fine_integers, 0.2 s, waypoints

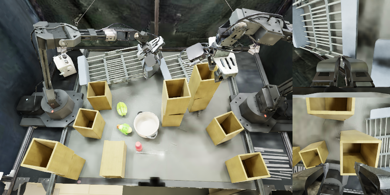R 13 -206 308, 0 0 -100, 99 17 0, 48. L 269 -27 115, 14 -57 -81, -19 79 -59, 2. Camera -380 9 831, 49 4 -87, 4 -100 -3
1323,-20637,30784,-20279,-23964,-22,4787,26917,-2676,11520,-3380,29005,-9477,157

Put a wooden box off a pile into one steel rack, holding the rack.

1331,-20603,29773,-20279,-23965,-19,4696,26887,-2658,10920,-3391,28979,-9484,141
